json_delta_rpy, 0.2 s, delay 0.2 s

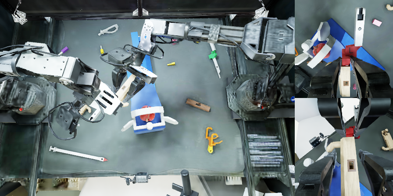R -39 56 238, -74 44 -50, 60 78 -20, 39. L -67 88 250, -10 -17 -98, 60 78 -19, 14. Camera -198 -18 812, 25 -1 -97, -2 -100 1

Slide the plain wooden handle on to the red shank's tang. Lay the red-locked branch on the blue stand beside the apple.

{"right": {"position": {"x": 13.2, "y": -2.9, "z": 21.3}, "rotation": {"roll": 0.2, "pitch": 0.4, "yaw": -0.6}, "grip": 0.67}, "left": {"position": {"x": 0.8, "y": -0.1, "z": 0.2}, "grip": 0.00}}
